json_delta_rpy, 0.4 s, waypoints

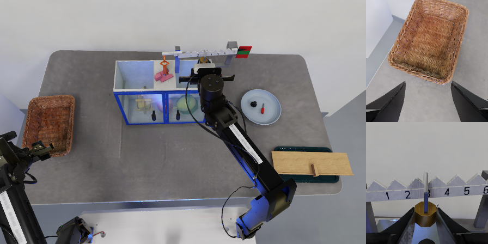R 511 -133 381, 99 1 -16, 1 -100 2, 24. L 254 435 251, 57 26 -78, 42 -91 0, 53. Camera 7 -18 1002, 42 -6 -91, -3 -100 5

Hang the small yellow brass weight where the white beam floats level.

{"right": {"position": {"x": 12.3, "y": -0.7, "z": -6.9}, "rotation": {"roll": 0.9, "pitch": -0.1, "yaw": 0.0}, "grip": 0.00}, "left": {"position": {"x": 0.0, "y": 0.1, "z": -0.2}, "rotation": {"roll": 0.1, "pitch": 0.0, "yaw": 0.1}}}
